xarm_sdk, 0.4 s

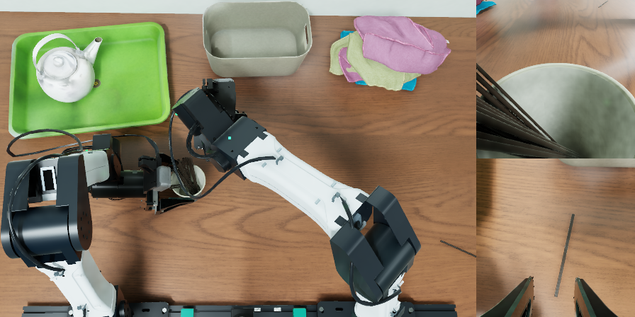R 393 52 132, 61 5 -79, 5 -100 -2, 25. L 274 118 63, 6 -97 -23, -100 -6 0, 66. Camera 44 39 904, 33 -3 -94, -1 -100 3
right.set_servo_cartesian([393.0, 52.1, 131.7, -178.7, -37.6, 2.3])
right.set_gripper_position(233)
left.set_servo_cartesian([274.2, 118.0, 63.4, -179.2, -76.5, -87.2])
left.set_gripper_position(615)

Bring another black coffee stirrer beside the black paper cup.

right.set_servo_cartesian([437.7, 53.0, 124.5, -179.3, -24.4, -7.5])
right.set_gripper_position(243)
left.set_servo_cartesian([274.0, 117.9, 63.5, -179.8, -76.5, -86.7])
left.set_gripper_position(610)
